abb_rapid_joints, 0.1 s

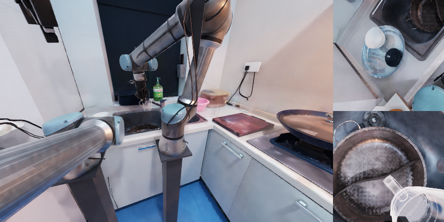R joints -48 -77 -126 -67 83 -178, 380 -94 372, 8 -10 -99, 64 -75 13, 8. L joints -100 -19 -98 -123 109 -138, -20 169 695, 52 24 -82, -58 -61 -54, 87. Camera -425 -63 607, 89 -25 -38, -26 -97 1
T_ROB_R: MoveAbsJ [-48.0,-76.6,-126.1,-67.4,83.0,-178.2], vmax, fine, tool0;
T_ROB_R: g_MoveTo 8.0;
T_ROB_L: MoveAbsJ [-99.7,-18.7,-98.1,-123.3,108.7,-137.8], vmax, fine, tool0;
T_ROB_L: g_MoveTo 87.5;

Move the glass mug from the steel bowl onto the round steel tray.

T_ROB_R: MoveAbsJ [-35.1,-82.2,-120.1,-69.4,83.0,-168.2], vmax, fine, tool0;
T_ROB_R: g_MoveTo 0.3;
T_ROB_L: g_MoveTo 87.6;
